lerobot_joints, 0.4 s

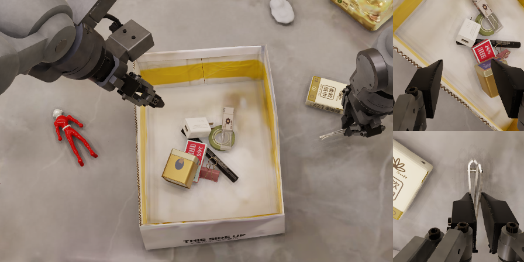R joints -19 55 -23 71 144 10 76, 535 -243 40, 7 4 -100, -96 -26 -8, 11. L joints -30 -54 89 -78 -94 39 18, 554 97 166, 8 -44 -89, -70 -66 26, 47. Camera 113 42 1055, 39 -2 -92, -4 -100 0
{"right_j1.pos": -19.0, "right_j2.pos": 55.0, "right_j3.pos": -22.8, "right_j4.pos": 71.4, "right_j5.pos": 144.3, "right_j6.pos": 9.8, "right_j7.pos": 76.5, "right_grip.pos": 11, "left_j1.pos": -30.5, "left_j2.pos": -54.2, "left_j3.pos": 89.4, "left_j4.pos": -78.1, "left_j5.pos": -94.5, "left_j6.pos": 39.4, "left_j7.pos": 17.7, "left_grip.pos": 47}

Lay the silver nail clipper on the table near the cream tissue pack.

{"right_j1.pos": -17.5, "right_j2.pos": 57.9, "right_j3.pos": -25.9, "right_j4.pos": 67.4, "right_j5.pos": 142.4, "right_j6.pos": 10.4, "right_j7.pos": 77.8, "right_grip.pos": 4, "left_j1.pos": -31.5, "left_j2.pos": -67.7, "left_j3.pos": 98.5, "left_j4.pos": -69.8, "left_j5.pos": -86.3, "left_j6.pos": 32.9, "left_j7.pos": 27.0, "left_grip.pos": 47}
